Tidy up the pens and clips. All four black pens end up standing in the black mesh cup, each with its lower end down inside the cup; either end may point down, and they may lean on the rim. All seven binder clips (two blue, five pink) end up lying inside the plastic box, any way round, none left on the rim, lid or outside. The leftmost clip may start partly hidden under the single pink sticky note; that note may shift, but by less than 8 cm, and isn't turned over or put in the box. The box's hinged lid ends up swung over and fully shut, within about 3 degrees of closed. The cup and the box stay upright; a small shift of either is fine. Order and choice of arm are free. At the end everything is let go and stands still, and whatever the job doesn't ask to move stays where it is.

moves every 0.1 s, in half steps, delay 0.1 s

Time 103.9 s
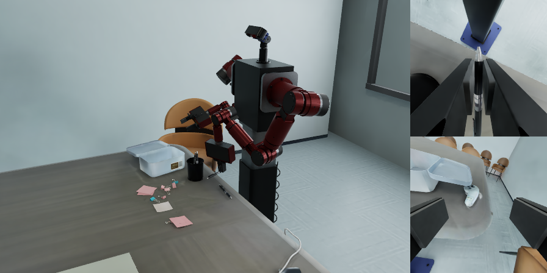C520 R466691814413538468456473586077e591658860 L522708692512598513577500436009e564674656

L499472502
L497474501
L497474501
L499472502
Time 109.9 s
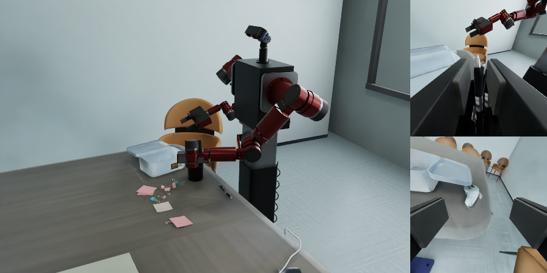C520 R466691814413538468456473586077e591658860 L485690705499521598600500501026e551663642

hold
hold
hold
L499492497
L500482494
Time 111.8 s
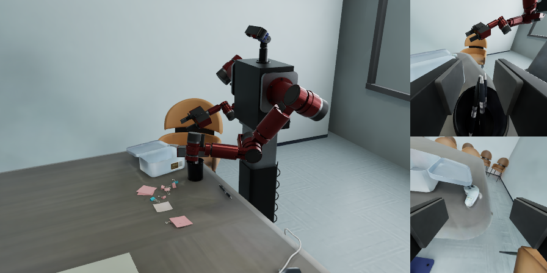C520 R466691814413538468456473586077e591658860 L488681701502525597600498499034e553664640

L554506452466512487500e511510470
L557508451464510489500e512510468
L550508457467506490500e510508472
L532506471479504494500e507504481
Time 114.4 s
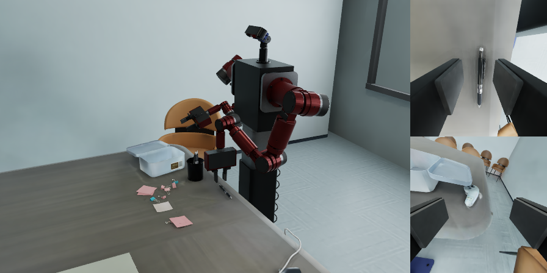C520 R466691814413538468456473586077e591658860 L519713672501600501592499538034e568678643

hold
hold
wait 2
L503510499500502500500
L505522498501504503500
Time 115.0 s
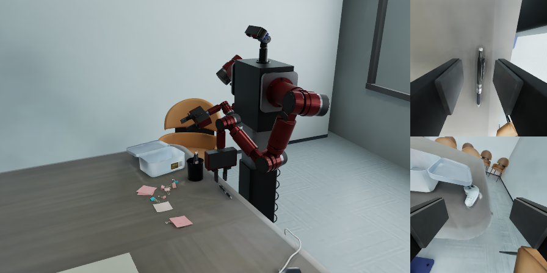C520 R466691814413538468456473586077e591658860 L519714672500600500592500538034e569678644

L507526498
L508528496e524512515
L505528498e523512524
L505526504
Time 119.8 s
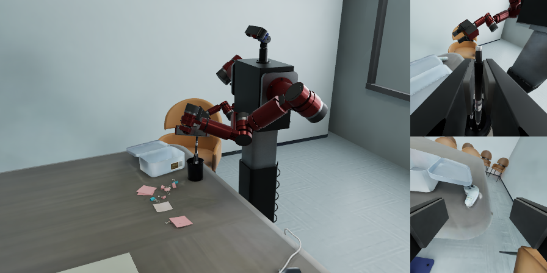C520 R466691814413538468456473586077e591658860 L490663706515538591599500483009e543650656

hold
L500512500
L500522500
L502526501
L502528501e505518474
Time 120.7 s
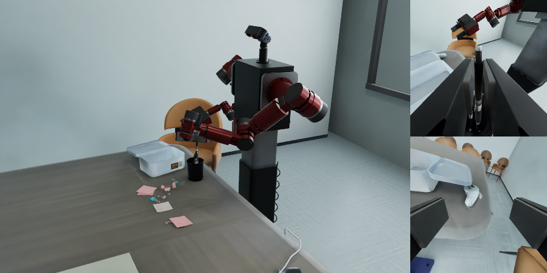C520 R466691814413538468456473586077e591658860 L490671706515537591599500483009e545654652

L500528500e503508480
L500528500e503510475
L503530497
L503528499
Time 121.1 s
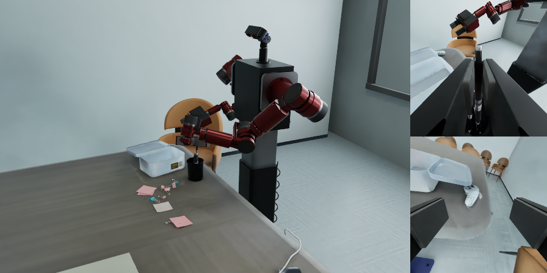C520 R466691814413538468456473586077e591658860 L490678706515537592599500483009e546656649

L500526500
L500526500
L501526498
L503526499e500502483
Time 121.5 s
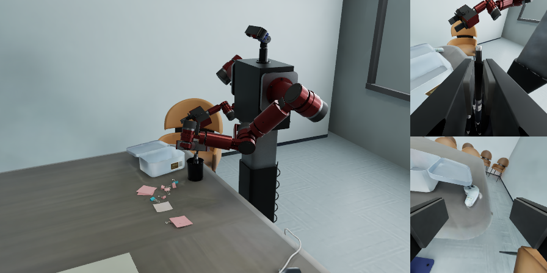C520 R466691814413538468456473586077e591658860 L490683706515537592599500484009e546657648

L502526501e499502480
L503530499
L501528498
L500526500
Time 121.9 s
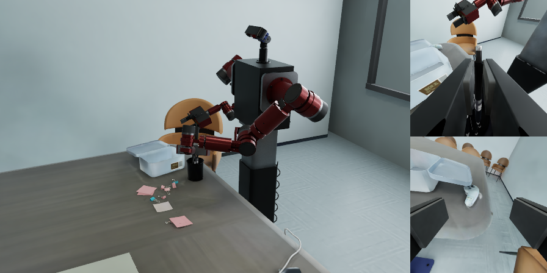C520 R466691814413538468456473586077e591658860 L490688707515537592599500484009e546657646

L500514500500502500518
L500502500500502500518
L498498499500500500510
hold
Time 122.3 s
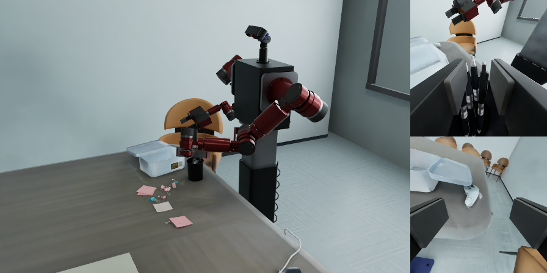C520 R466691814413538468456473586077e591658860 L491691707516537591598500483026e546656645

hold
hold
L499492491
L499482485
L497478484
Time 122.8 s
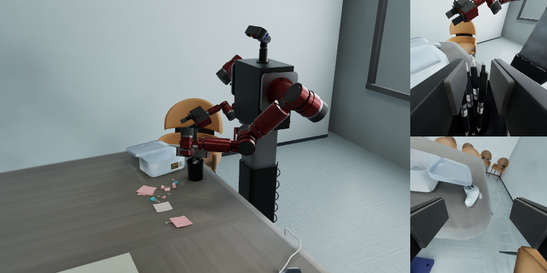C520 R466691814413538468456473586077e591658860 L490689705516537591598500483026e546656644

L495480483
L495480483
L495478483
L495478483
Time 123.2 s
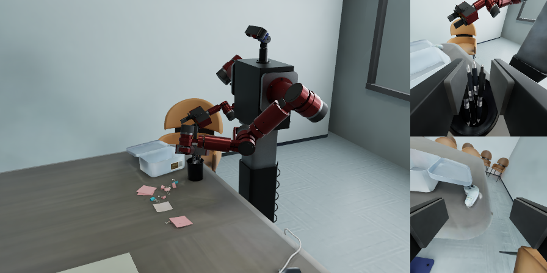C520 R466691814413538468456473586077e591658860 L490685702516537591598500483026e545655643

L495480483
L495480483
L495478483
L497488490
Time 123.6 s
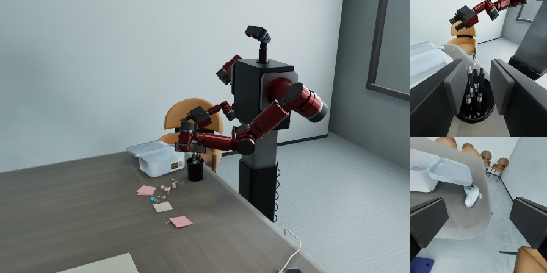C520 R466691814413538468456473586077e591658860 L489680698516537591598500483026e544654641

L499496497
hold
hold
hold
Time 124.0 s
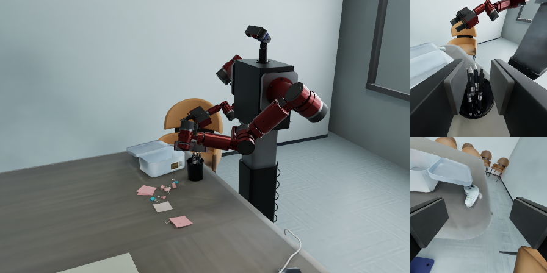C520 R466691814413538468456473586077e591658860 L489680698516537591599500483026e545654640

hold
L495510490497496497500e501502496
L484534462485484490500e505508487
L469562422470470483500e512514473
L458586382462458477500e515516461
L456598343455446473500e520516452
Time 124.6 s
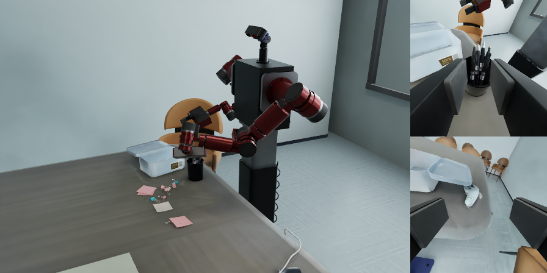C520 R466691814413538468456473586077e591658860 L483692682503554584599487505026e547656635

L461598311449436470500e526520446
L468588286448430474500e530520441
L480572273450428479500e532518442
L494552274452430485500e533514446
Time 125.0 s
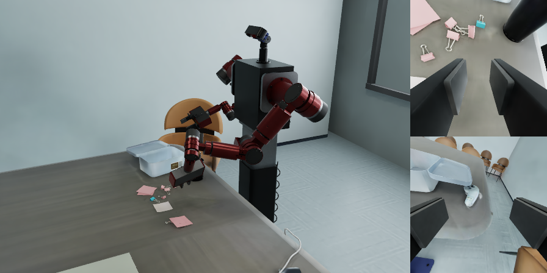C520 R466691814413538468456473586077e591658860 L475710638479582553578481560026e552659624

L506530289457436488500e531510450
L512512319464444493500e527506457
L513500362473458498500e522506470
L511498419485478501500e513504481
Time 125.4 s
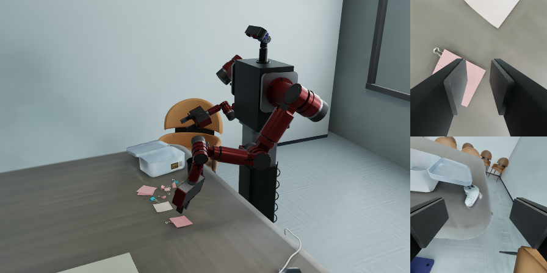C520 R466691814413538468456473586077e591658860 L476714600469593518545498589026e557661616

L505500470494492500500e505500493
L502500494
hold
hold
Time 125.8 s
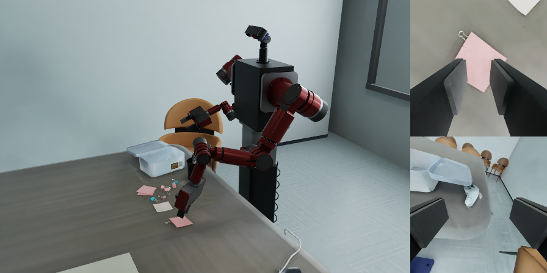C520 R466691814413538468456473586077e591658860 L477714596469594514542501591026e559662615

hold
L495512502502486501500
L492522505503470499500
L492526510501466498500
L492526510500468500500
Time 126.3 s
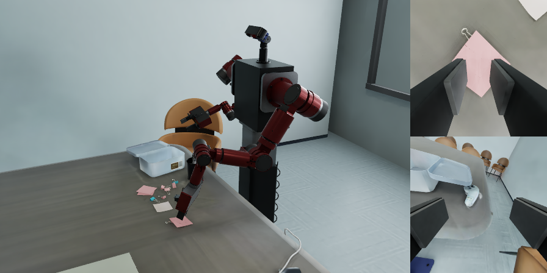C520 R466691814413538468456473586077e591658860 L476717596467594509527500596026e559663617

L495528509502484501500
L497528508
L499520502
L500514500
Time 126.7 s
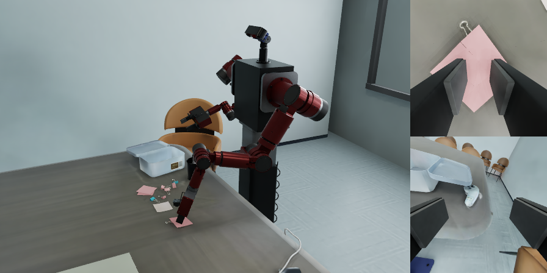C520 R466691814413538468456473586077e591658860 L475722597466594507517499599026e559665621

L510508502
L518504503
L523504502
L525502503
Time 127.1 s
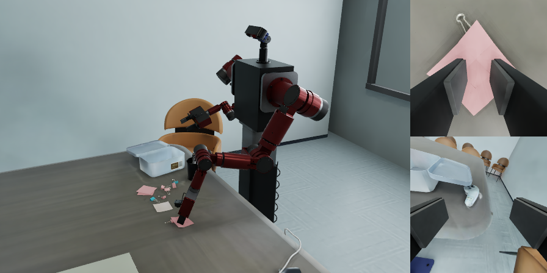C520 R466691814413538468456473586077e591658860 L476722597465594506517500598026e561667622

L525504503
L525504503
L525504503
L523504502
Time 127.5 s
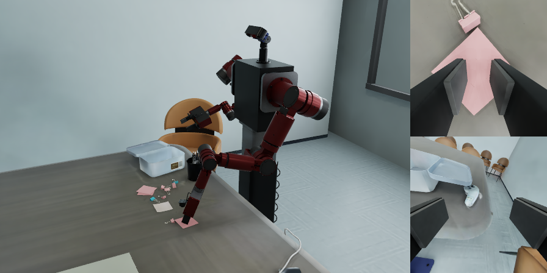C520 R466691814413538468456473586077e591658860 L482722598465594506517500598026e565670623

L515504501
L506494500501500498510
L504482500501500498510
L501476498
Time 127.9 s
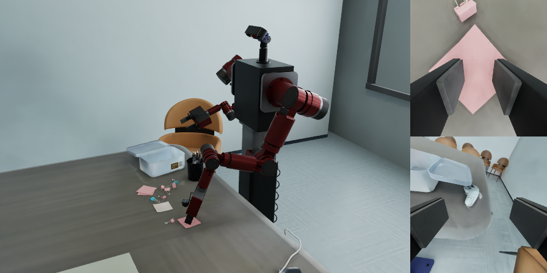C520 R466691814413538468456473586077e591658860 L484722598467594507517499598034e566671623

L498476499
L498476499
L498474499
L498474499
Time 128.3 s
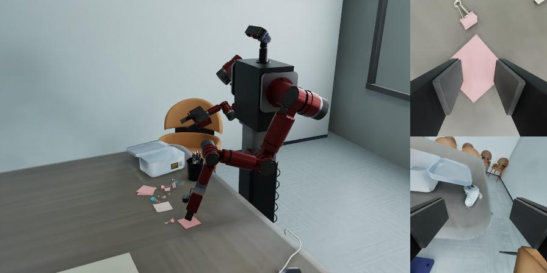C520 R466691814413538468456473586077e591658860 L484717598467594507517499598036e565670623

L498476499
L498486499
L498494499
hold
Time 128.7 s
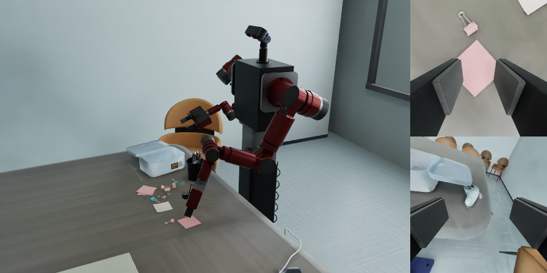C520 R466691814413538468456473586077e591658860 L484713598467594507517499598036e564670623

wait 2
L496502500497494501500e500502506
L487506500497484503500e498504516
L478510502499472504500e496506528
L471510504498460506500e492506540
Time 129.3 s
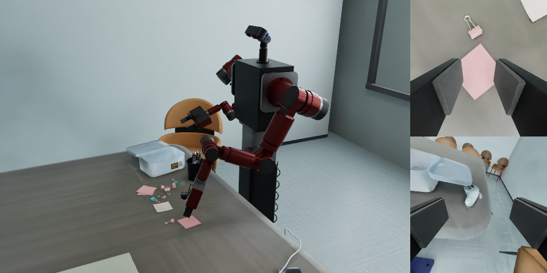C520 R466691814413538468456473586077e591658860 L482714597464593502508501600036e563670625

L466506506497456509500e493506548
L464504510497456514500e494506551
L464500512499458515500e494504551
L469496514499464515500e494502545
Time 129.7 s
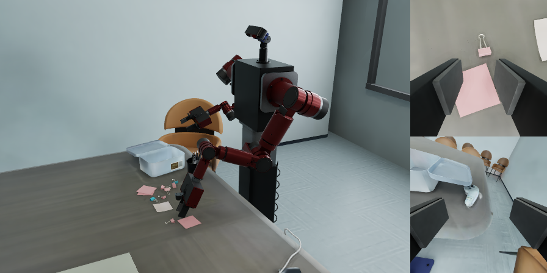C520 R466691814413538468456473586077e591658860 L474714597458590486474502596036e562671634

L474492514500472513500e498500535
L486496510502484507500e498500523
L494500504e499500508
hold
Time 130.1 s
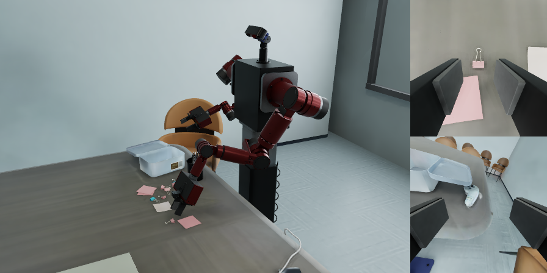C520 R466691814413538468456473586077e591658860 L470713599455587479457500590036e561671640

hold
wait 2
L494508498497502501500
L491518495497504501500
L492526493
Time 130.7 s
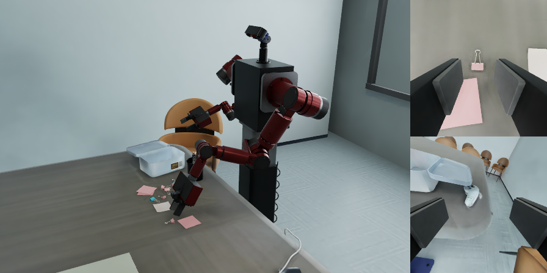C520 R466691814413538468456473586077e591658860 L469714599454586479458500591036e561671640

L490524492501504498500
L489522494
L488520491
L493514495
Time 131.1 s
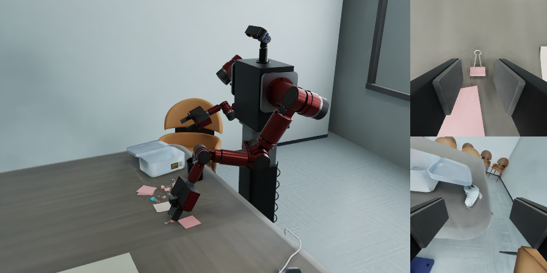C520 R466691814413538468456473586077e591658860 L466720598454587480460500592036e560670638

L497510497
L494510498
L496506499500500500464
L501502498500500500464
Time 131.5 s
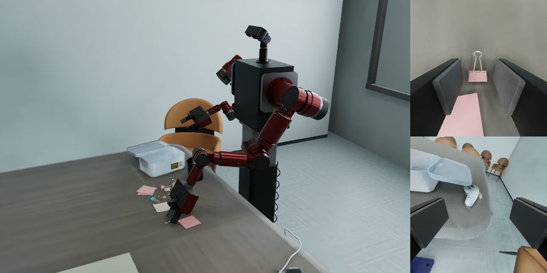C520 R466691814413538468456473586077e591658860 L465722597454587480460500592028e560670637

L501500498500500500480
L500500500500500500482
L500500500500500500482
L500500500500500500482
L500490500
L500480500
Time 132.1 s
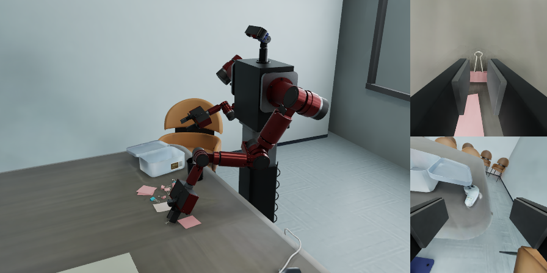C520 R466691814413538468456473586077e591658860 L465721597454587480460500592019e560670637

L499476502
L499476502
L498476499
L498476499
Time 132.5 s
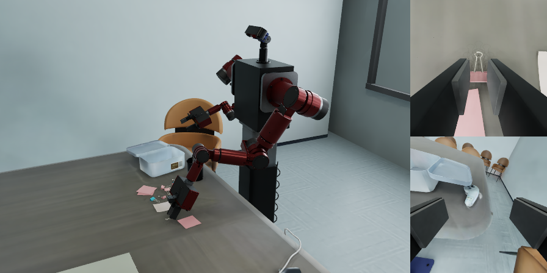C520 R466691814413538468456473586077e591658860 L466716597454587480460500592019e559669637

L497474501
L497474501
L498484499
L498496499
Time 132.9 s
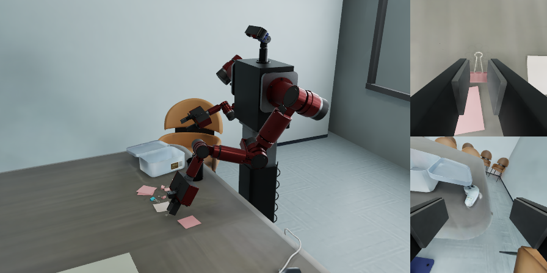C520 R466691814413538468456473586077e591658860 L465712597454587480460500592019e558668637

hold
hold
L491498512499502502490e499500502
L469492544500512504490e493496506
L442488587504524508490e486490510
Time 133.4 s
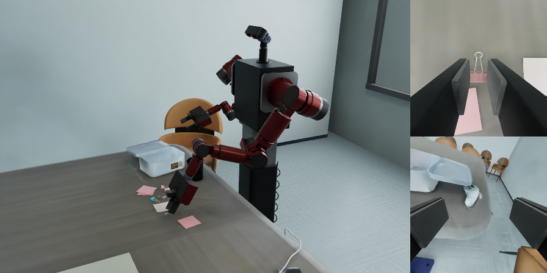C520 R466691814413538468456473586077e591658860 L463711599453586481462500592019e557668637

L422478629504534512490e480484514
L415472667504542512490e474480518
L417468702503548514490e469474520
L428462723505552515490e468472524
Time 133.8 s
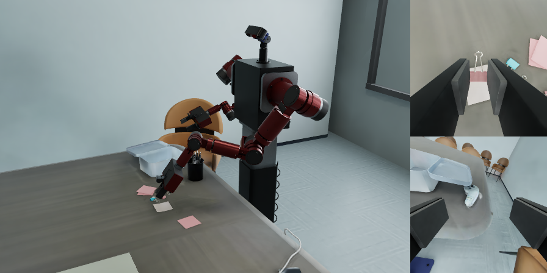C520 R466691814413538468456473586077e591658860 L447707630442582498488495599019e553664641

L449462737505556515490e465466530
L471462741503556514490e467464532
L494470735502552511490e467462532
L514476716500550511490e470460534
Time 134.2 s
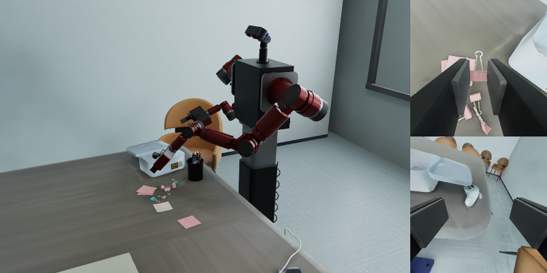C520 R466691814413538468456473586077e591658860 L438699687439574529534492594019e545657647

L530482695498546510490e474462535
L539488670497540509490e479464535
L542494641495534507490e481464534
L540498611496528505490e484468530
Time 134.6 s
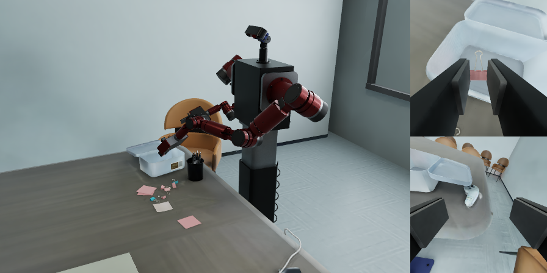C520 R466691814413538468456473586077e591658860 L445696724446571545561496579019e541650654

L531500582496522505490e489474524
L523502558496516505490e493482519
L513500533497508503490e496490511
L505500510e499496504
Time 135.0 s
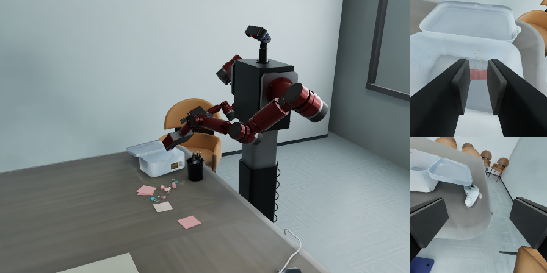C520 R466691814413538468456473586077e591658860 L450696736450571550570500572019e539646658

hold
hold
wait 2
L500510500
L500520500
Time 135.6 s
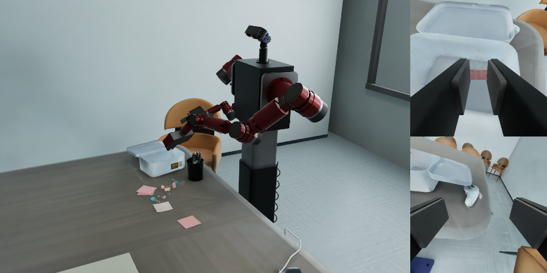C520 R466691814413538468456473586077e591658860 L450697737450571550570500571019e539646659

L502526501
L501526503e519522524
L502526501e522524527
L506526507
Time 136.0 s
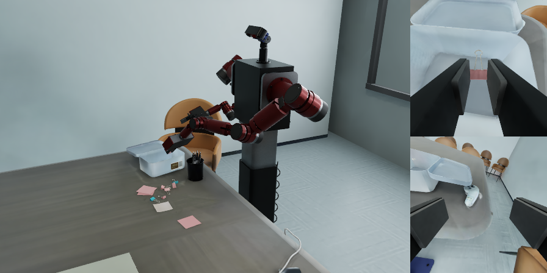C520 R466691814413538468456473586077e591658860 L450702737449571549570501571019e541647661

L503526503
L501524503
L500524500
L500526500e510506519
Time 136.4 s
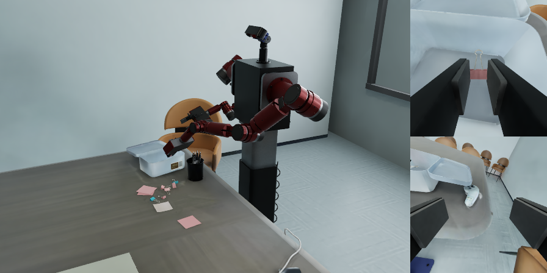C520 R466691814413538468456473586077e591658860 L450707737450571550570500571019e542649664

L502526501e511506521
L504524506
L501514503500500500514
L502504501500500500506
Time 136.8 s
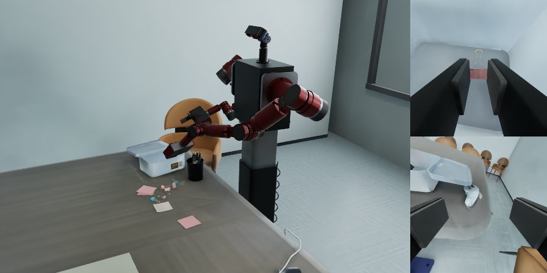C520 R466691814413538468456473586077e591658860 L451712737449571550570500571024e543649667

hold
hold
hold
hold
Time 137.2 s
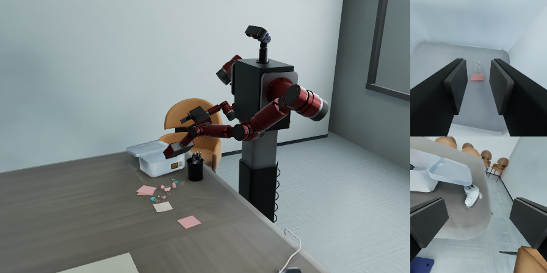C520 R466691814413538468456473586077e591658860 L451712737449571550570500571026e543649667

hold
L500488500
L500478500
L498474499
L500474500
L501474498500500500517
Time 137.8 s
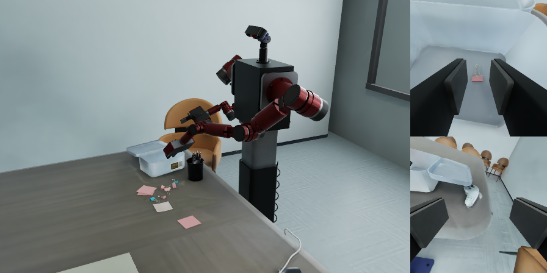C520 R466691814413538468456473586077e591658860 L451708737450571550570500571026e544650666

L503474497500500500517
L505476493502500501505
L507478492
L508480490
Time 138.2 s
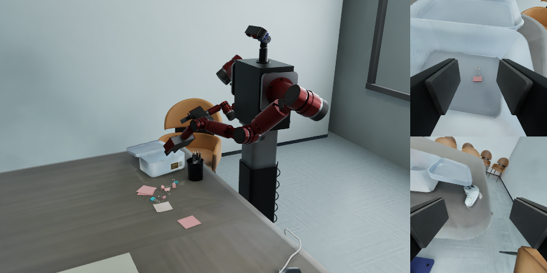C520 R466691814413538468456473586077e591658860 L452702736450570550570500571043e544652663

L508478490
L508478490
L509478493
L509478493e509512499
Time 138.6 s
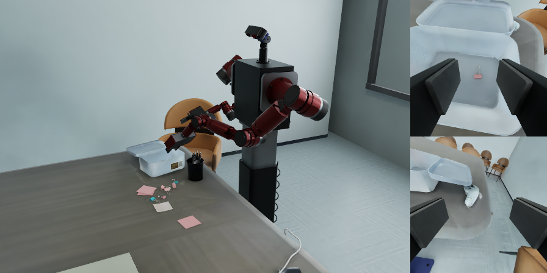C520 R466691814413538468456473586077e591658860 L453697734450570550570500571043e545654661

L508478490e508512501
L509478493
L510478491
L510478491
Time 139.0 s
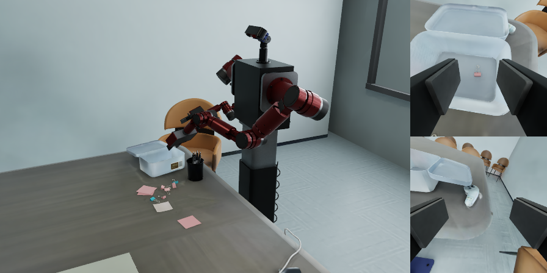C520 R466691814413538468456473586077e591658860 L455693733450570550570500571043e546656660

L508478490
L508478490
L510478491
L504486495
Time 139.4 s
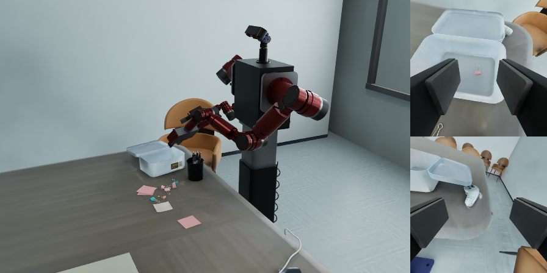C520 R466691814413538468456473586077e591658860 L458687730450570550570500571043e547657658

hold
hold
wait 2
L490528453493494495500e498502482
L469590331480480480500e493504438
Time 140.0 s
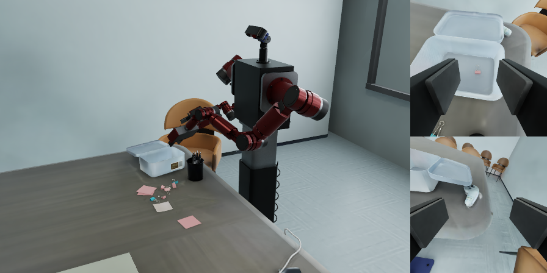C520 R466691814413538468456473586077e591658860 L457688728450571549570500572043e546658656

L462632194470464465500e492500388
L476578288480474478500e497498422
L491556271485470477500e499490416
L508554209485460471500e503484394
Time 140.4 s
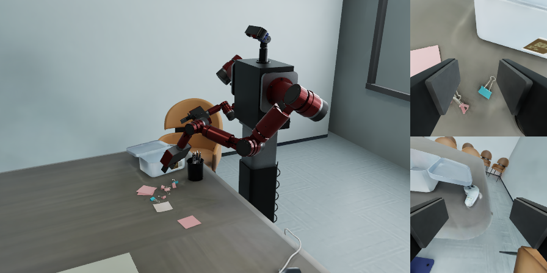C520 R466691814413538468456473586077e591658860 L453709676459588526552499585043e546657639

L512528261488466481500e505484412
L506504404494488493500e503492463
L501500481
hold
